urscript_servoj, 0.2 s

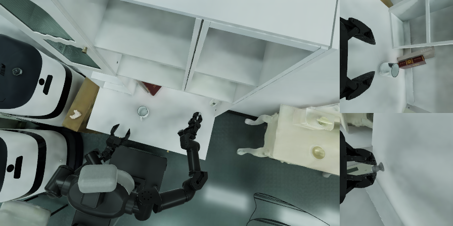R joints -39 -55 58 -78 69 1 36, 611 -441 61, 71 -20 -68, 53 78 34, 23. L joints 28 24 -27 -132 15 24 30, 371 92 112, 90 -15 -40, -17 -99 -2, 81. Camera 337 -275 1533, 15 4 -99, 25 -97 0
servoj([-0.6783, -0.9559, 1.0157, -1.3555, 1.2125, 0.0252, 0.6214]) # right
rq_move(190) # right
servoj([0.4929, 0.4224, -0.4767, -2.3109, 0.2577, 0.4181, 0.5276]) # left
rq_move(31) # left

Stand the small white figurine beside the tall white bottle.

servoj([-0.6778, -0.8612, 1.0626, -1.1806, 1.3758, 0.1488, 0.5099]) # right
rq_move(221) # right
servoj([0.3668, 0.2973, -0.5858, -2.1719, 0.1706, 0.3772, 0.5512]) # left
rq_move(3) # left
